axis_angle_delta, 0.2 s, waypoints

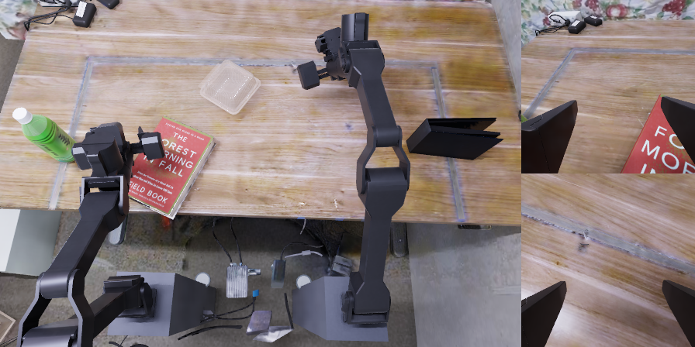R 599 -185 101, 57 19 -80, 37 -93 5, 85. L 374 305 132, 86 21 -46, 21 -98 -5, 72. Camera 3 -24 882, 35 1 -94, 2 -100 0

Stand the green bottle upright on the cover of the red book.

right position: 0.0 0.0 0.0; gripper: 8.5
left position: -3.4 5.6 -0.3; rotation: 0.00 -0.34 0.94 9.2; gripper: 8.0
